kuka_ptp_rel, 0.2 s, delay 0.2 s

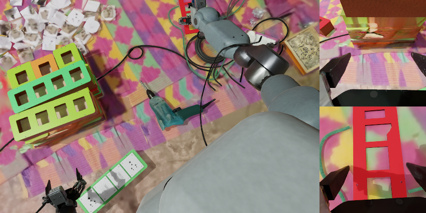R joints -35 64 8 33 54 -26 14, 572 -497 2, 44 -23 -87, -47 -88 0, 101. L joints 117 -62 -50 -114 -24 8 17, 301 343 225, 80 -19 -57, -24 -97 -1, 101. Camera 128 41 1216, 16 -12 -98, -61 -79 0

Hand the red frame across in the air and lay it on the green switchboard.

R: PTP_REL {A1 -0.41, A2 -0.16, A3 0.10, A4 0.96, A5 0.17, A6 -0.31, A7 0.54}
R: GRIP(52.2)
